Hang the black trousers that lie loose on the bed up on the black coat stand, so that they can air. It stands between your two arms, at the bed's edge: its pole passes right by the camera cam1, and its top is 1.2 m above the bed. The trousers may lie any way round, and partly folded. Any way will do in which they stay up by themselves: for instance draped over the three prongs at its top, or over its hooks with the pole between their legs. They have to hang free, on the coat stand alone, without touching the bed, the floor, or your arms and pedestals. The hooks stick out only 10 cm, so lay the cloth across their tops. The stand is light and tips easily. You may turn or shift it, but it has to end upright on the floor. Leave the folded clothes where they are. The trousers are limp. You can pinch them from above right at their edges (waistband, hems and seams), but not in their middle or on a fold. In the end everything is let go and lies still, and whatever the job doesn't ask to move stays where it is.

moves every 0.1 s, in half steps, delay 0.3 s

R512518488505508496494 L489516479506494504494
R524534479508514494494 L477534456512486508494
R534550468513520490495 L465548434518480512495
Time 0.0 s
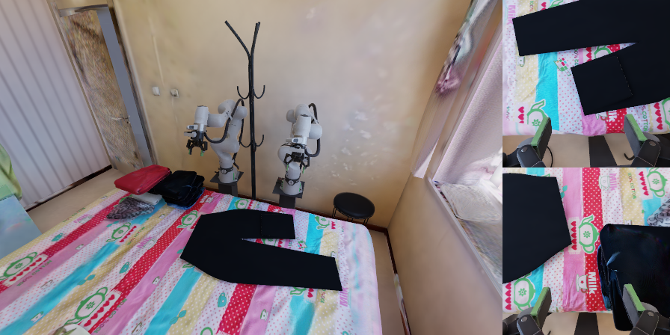C529 R403659576485587453406502534091e465618713 L566662523484589456406499533090e599616668

R529542470511516491500 L468540440517482508500
R529542466511518491494 L455538436517482508494
R527542462510520489494 L444536435517480510494
R532544458510522489494 L433538431518478512495
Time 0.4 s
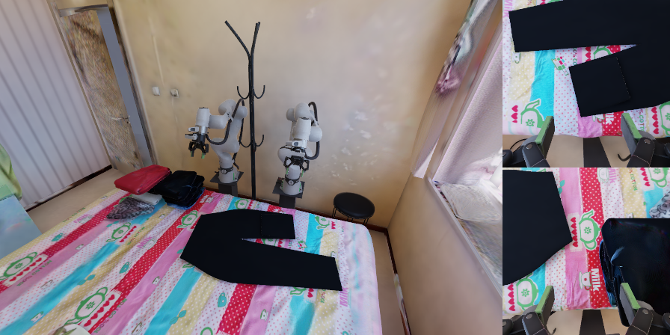C529 R407664574485590459408503540085e465615711 L564668518483590460404494527084e597610662

R524532464508518492500 L443528444516484511500
R524532464508518492495 L438530442516484511495
R524530466509520492495 L432530442516484511495
R527534462510520489500 L421534438516480513500
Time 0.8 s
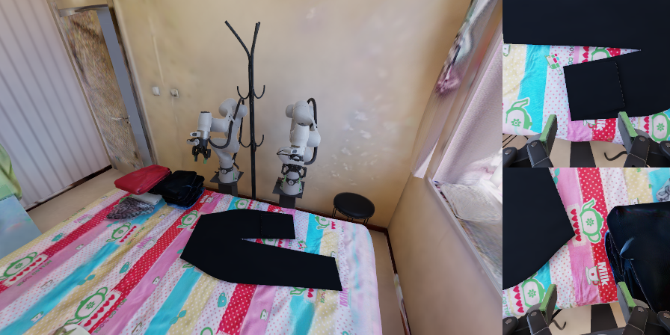C529 R411671571485592465412504548079e465611706 L559673512483592466402489518078e594601651

R521524467508516492500 L435526450513484510500
R520526465508516492495 L430528449513484510495
R522528465508518492495 L425528447513484510495
R526534465509520492500 L415530445514482512500
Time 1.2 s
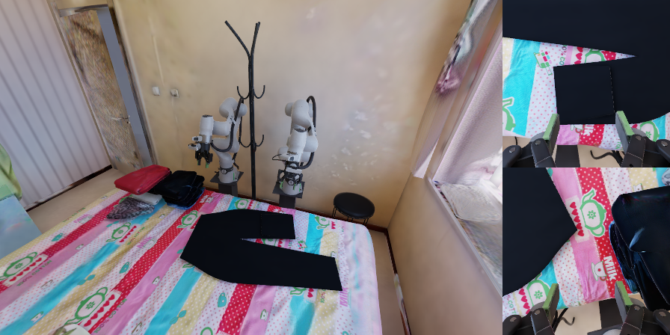C529 R416676568486595471417505555074e464606701 L551679505482594471402484510073e590595638

R519526468508516492500 L428524455510486509500
R517526469508516492496 L426526454511486510496
R519528468508518492500 L421528453513484510500
R523532466509520492500 L412530448514482512500
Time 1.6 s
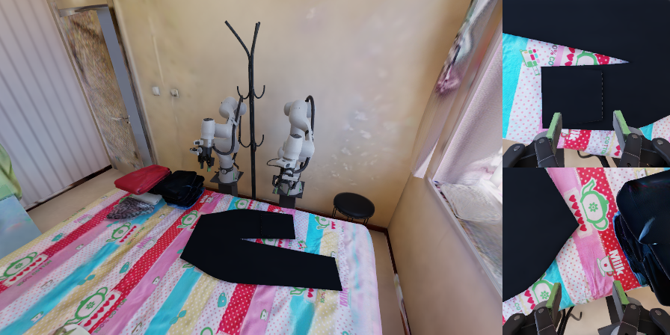C529 R420682565488596477422505562068e463602694 L542684498480595477402480501068e586591624

R517524469506516493500 L427524457510486509500
R519526468508516492495 L423526457510486509495
R519528468508516492495 L418528457511484510495
R525534467509518490495 L409530454514482512495
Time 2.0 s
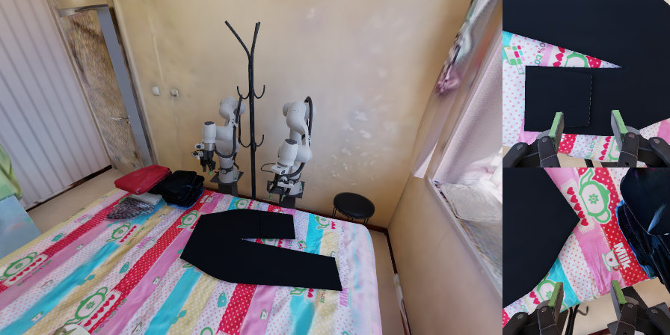C529 R424687563489598482427504568064e462599688 L532689493478596482403477493063e582590613

R520526470506514493500 L424522461510486509500
R520528470508516492500 L422526460510486509500
R520530470508518492500 L417526459511484510500
R524534470507520491500 L408530457512482512500
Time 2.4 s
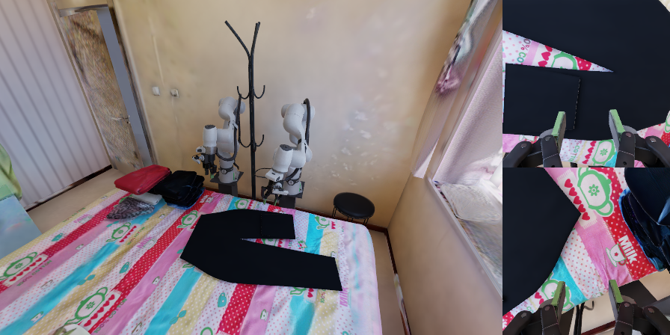C529 R427692561491599487432504573059e461596682 L523694488476596486405474485058e578590602

R519526472506514493500 L423522463508486509500
R520528472508514492492 L421526462510486509492
R522530471508516492492 L416526462510484509492
R526534469509518490494 L406530460511482510494
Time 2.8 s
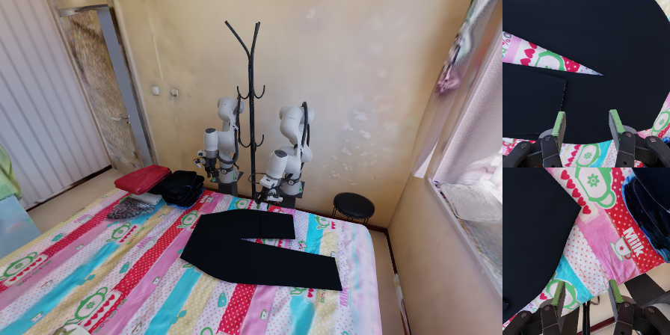C529 R431697559493599491437503578059e460594676 L513699484474596490407472477058e574592592

R521526473505516491500 L423522468510486509500
R520530472505516491500 L420526467510486509500
R521532473507516491500 L417526464511484510500
R525536472509518490500 L406530464514484512500
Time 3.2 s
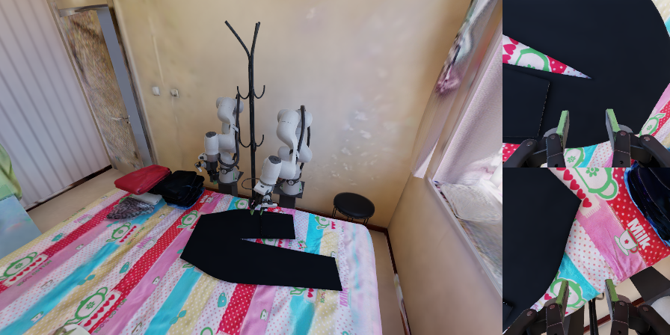C529 R434701558496600496442501582051e458592670 L503704480472596493409471469050e569595584

R519528474506514493500 L422522470510486509500
R520532472508516492491 L419526469512486508491
R523534473508518492491 L415528469513484510491
R528538473509520490493 L406530469516484511493
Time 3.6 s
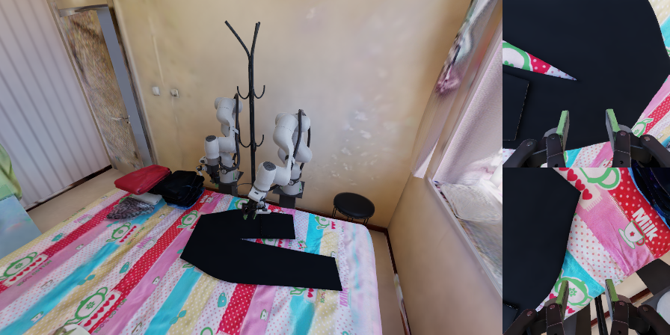C529 R437706556499600500448499585051e456591663 L493708476469595496413470462050e565600575

R521530473505516491500 L424524476513488510500
R521534473507516491500 L422526475513486510500
R522536475507518491500 L417528475515484509500
R526542474509520490500 L408532474517484510500
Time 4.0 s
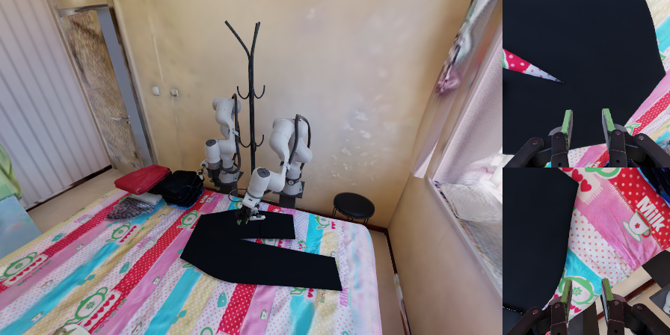C529 R440711555502600504454497589042e454590657 L483714472466594499417469455041e560605568

R522534475507516491500 L423524479515488509500
R522536475507516491500 L421528478515486509500
R522540475507518491500 L418530476516484511500
R526546476509520490500 L409534476518482512500
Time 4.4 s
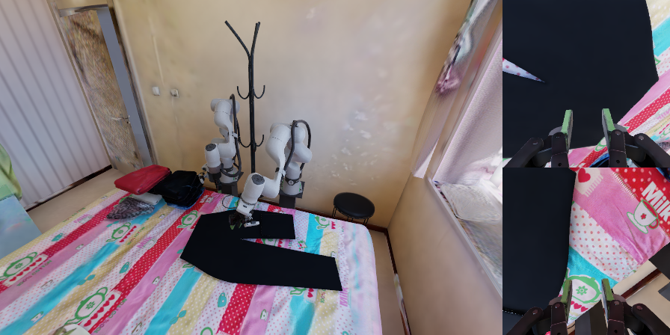C529 R442716554505600508460495591042e451590651 L475718469463593501421469448041e556611562

R521536478507516491500 L424526480515486509500
R523540477507514491500 L421532479512488508500
R523544477505514491500 L419534478512490508500
R525548476505516491500 L414536478512490508500
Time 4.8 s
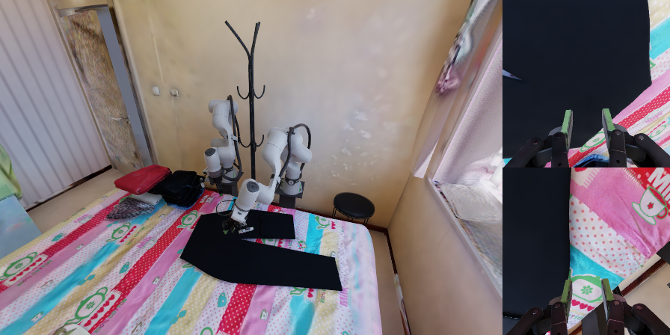C529 R445721553509599511466492594042e448591644 L465724467459591504426469440041e552618556

R522540480504512494500 L427530481509492507500
R520538481502510495500 L434530483507494506500
R518534481500506496500 L442524486506496504500
R516532482 L447520488506498504500
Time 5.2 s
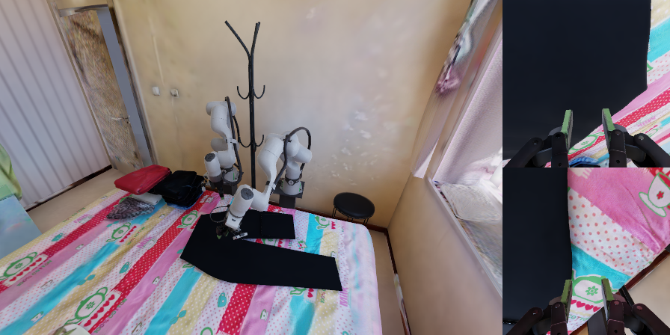C529 R448728552513598514471490595042e445592638 L456730464456590506430470435041e547627552

R514528483 L454516489
R511524484 L460512489
R509518485 L466510491
R509516485 L471506493
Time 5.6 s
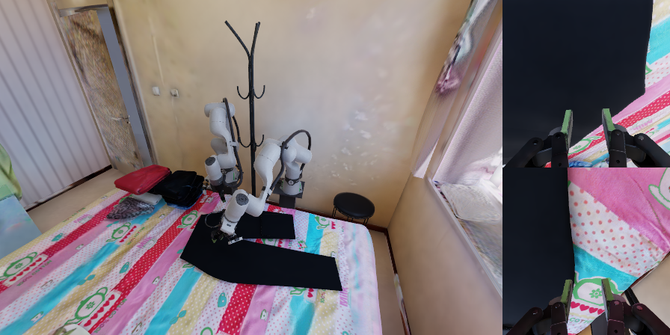C529 R450733551515598515473490596042e443593633 L449735463455589507431471434041e543635549

R507514486 L472506495
R508514488 L474506496
R508514488 L476506495
R506510489 L481502497
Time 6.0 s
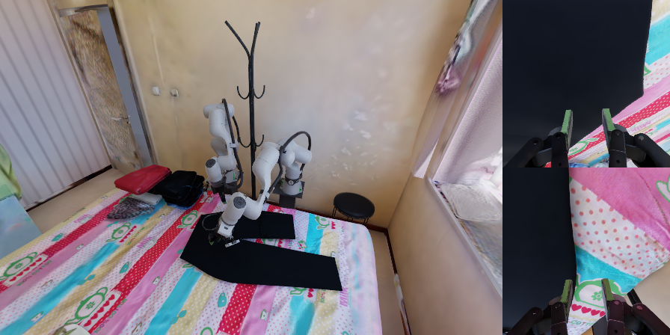C529 R451736550516598515473490596042e442594630 L444738461454588508432470433041e541640547

R506506489 L488500497
R503504488 L491496499
R503502488 L494494501
R502502488 L496494502
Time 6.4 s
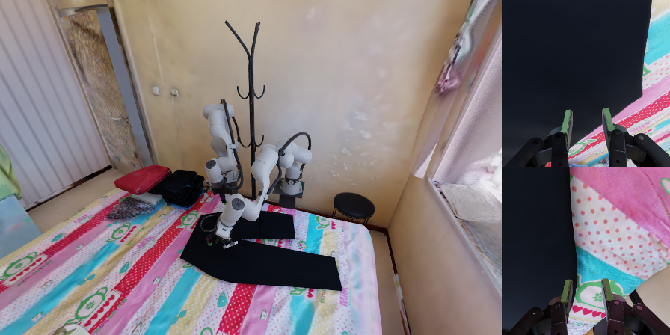C529 R452738550516598515474490596042e441594629 L442739461453588508432470433041e540643547

R502502488 L496494502
R502502490 L496494502
R501502493 L500498500
hold
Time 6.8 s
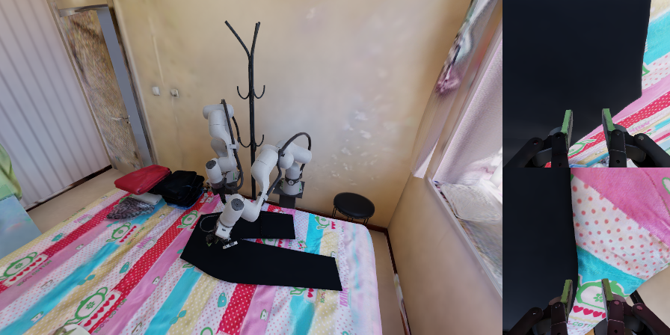C529 R452738550516598514474490596042e441595628 L442739461453588508432470433041e539644547

hold
hold
hold
hold
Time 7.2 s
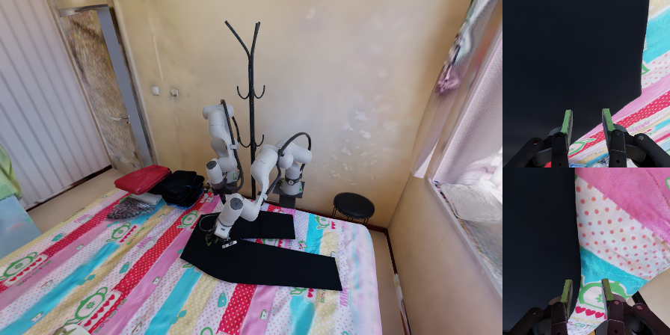C529 R452738549516598514474490596042e441595627 L441738461454588508432471433041e539644547

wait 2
R506526499
R511546500
R517562499
R514554503
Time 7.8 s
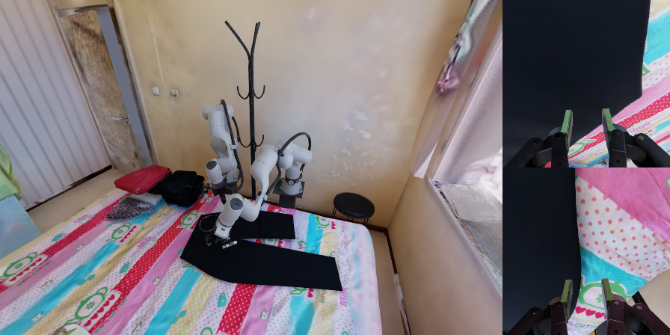C529 R452738548515598514474490596042e440595627 L442739461454589508432471433041e539644547

R511550504
R503542503
R501536502
R501530502
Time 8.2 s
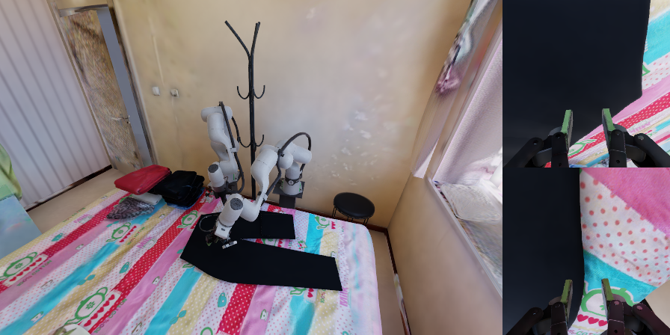C529 R454745548515598514474490596042e439597622 L442739461454589508432471433041e539644547

R499526503
R498522501
R496522502
R496522502
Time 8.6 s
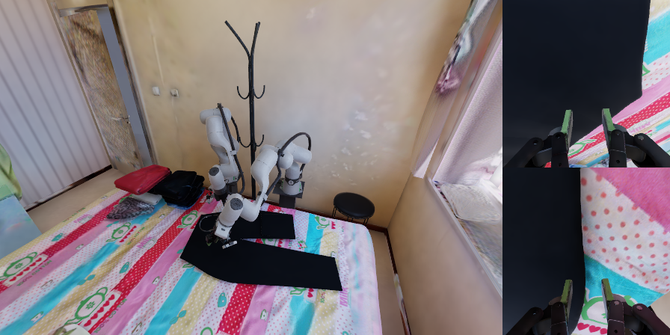C529 R455751548516598514474490596042e437600617 L442739461454589508432471433041e539644547

R498522501
R498518501
R497512499
R497510499
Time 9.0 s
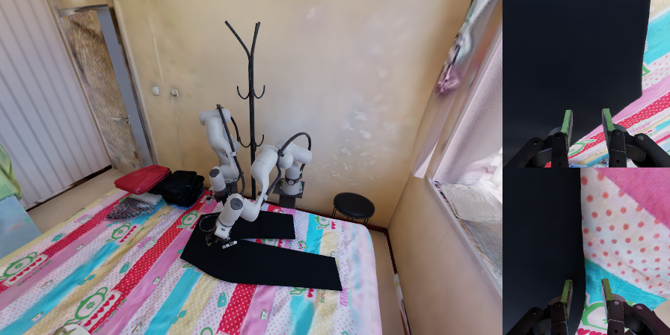C529 R455753549516598514474490596042e436601615 L442739461454589508432471433041e539644547

R497510499501502502460
R497510499501502502460
R496510502503502501461
R496512511504500500472
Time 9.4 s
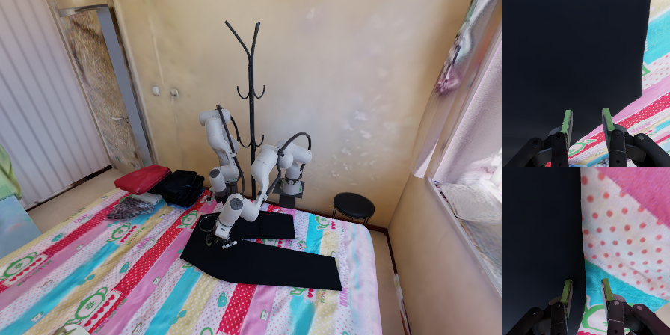C529 R455754548515598514474491596039e436601615 L442739461454589508432471433041e539644547

R494512516504500500483
R497510512502500499490
R497508512502500499490
R497506512502500499491
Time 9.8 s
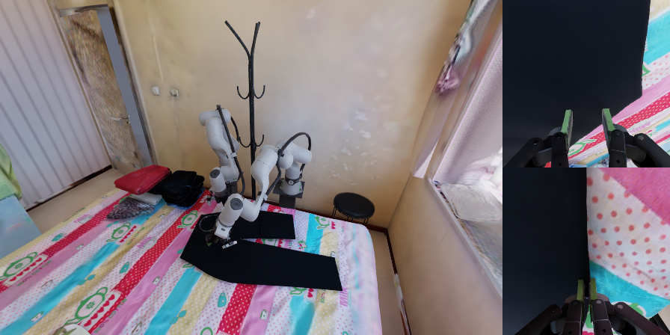C529 R455754547515598513475491596010e436601614 L442739461454589508432471433041e539644547

R497506512
R497506512
R497506512
R497506512
R497506512
R497506512
R497506512
R497506512
R497506512
R497506512
R497506512
R496506511
R496506511
R496504511
R496504511
R497504512
R496504511
R515492530502504499491
R534478549502510499491
R554478570502516499491
R572480587502520499491
R582482593500520500491
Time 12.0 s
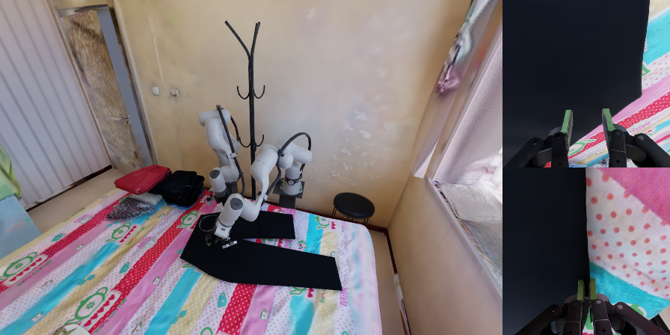C529 R455754547515598513475491596009e437601614 L441739461454589508432471433041e539644547

R582484593498520501491
R557484571498514501491
R548484566499514503491
R542484558498514501491
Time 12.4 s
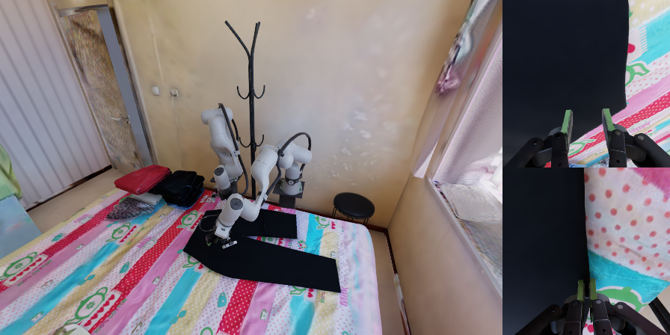C529 R466754558517598513485489598009e441599619 L442739461454589508432471433041e539644547

R542484556498514501491
R532484543498510501491
R527484538496510502491
R523484534496508502491
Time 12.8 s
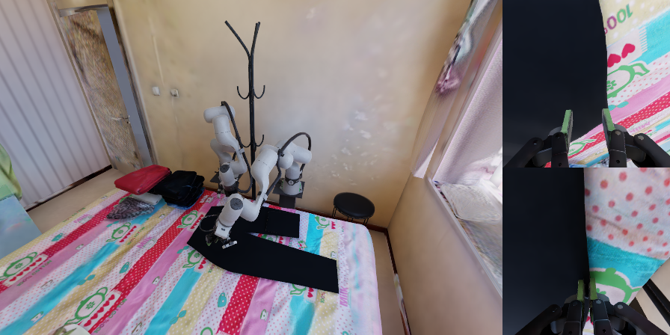C529 R472754564518598513491489599009e444597622 L442739461454589508432471433041e539644547

R522486532496508502491
R522484530496508502491
R521484528496508502491
R518484527496506502491
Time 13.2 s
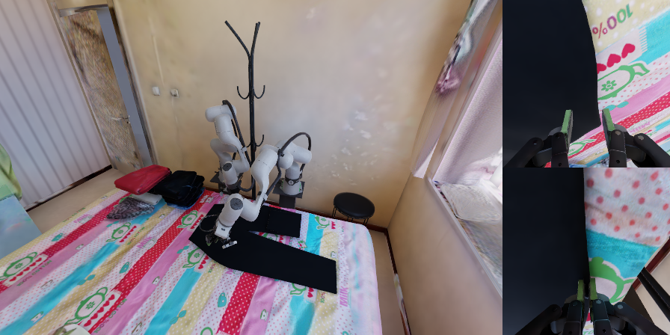C529 R476754569519598512494489599009e446596624 L442739461454589508432471433041e539644547

R517484525496506502491
R517486523496506502491
R512486519496506502491
R508486514
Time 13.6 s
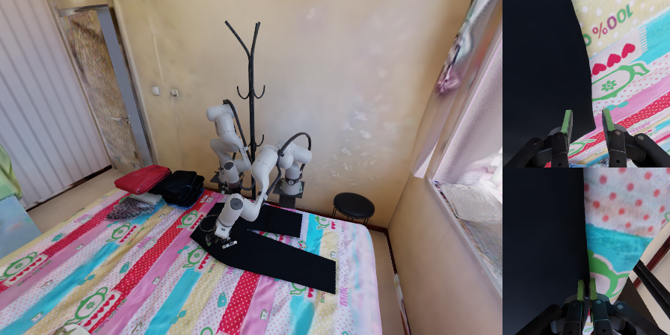C529 R479753572519598512497489599009e448595626 L442739461454589508432471433041e539644547

R505484511
R504484509
R503484507
R501486506
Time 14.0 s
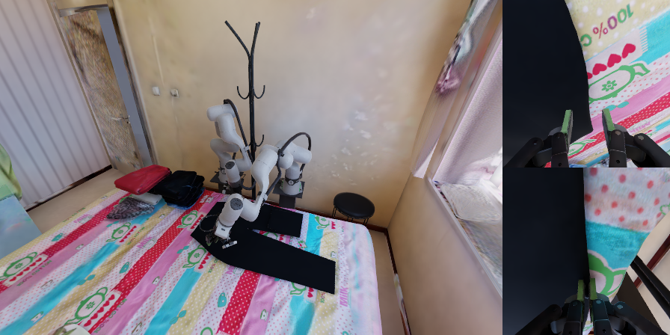C529 R480754573519598511498489599009e449595627 L442739461454589508432471433041e539644547

R498488501
R497490497
R497494497
R497498497
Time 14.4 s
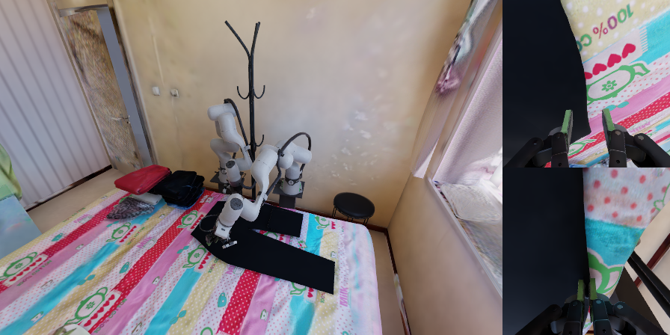C529 R481753575519598511500489599009e450594629 L442739461454589508432471433041e539644547

hold
hold
hold
hold
